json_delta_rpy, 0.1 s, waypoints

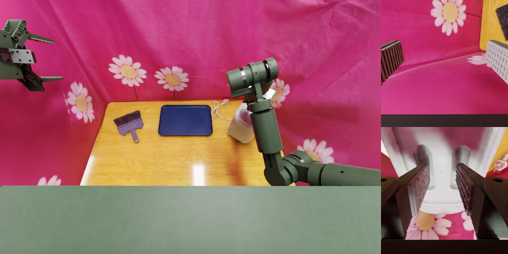R 515 -286 184, 35 -26 -90, 61 79 1, 31. L 459 397 471, 78 -2 -62, -62 2 -78, 85. Camera 63 7 745, 53 0 -85, 0 -100 0

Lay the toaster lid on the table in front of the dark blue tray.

{"right": {"position": {"x": 2.0, "y": -1.9, "z": -6.2}, "rotation": {"roll": -0.1, "pitch": 0.1, "yaw": -0.6}, "grip": 0.38}}
